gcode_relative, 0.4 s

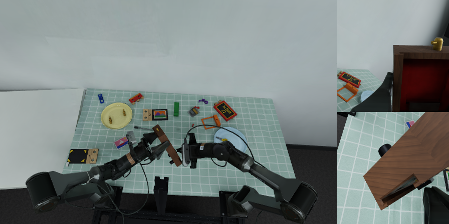R 172 -24 208, 24 67 -70, 92 8 39, 0. L 181 54 303, 56 -79 23, -75 -38 54, 86. Camera -141 30 1025, 53 1 -85, 6 -100 3

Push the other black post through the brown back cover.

T1 G91 G1 X-4.5 Y5.7 Z-1.9
T2 G91 G1 X0.0 Y0.0 Z0.0 A0.0 B0.0 C0.0 S73.9
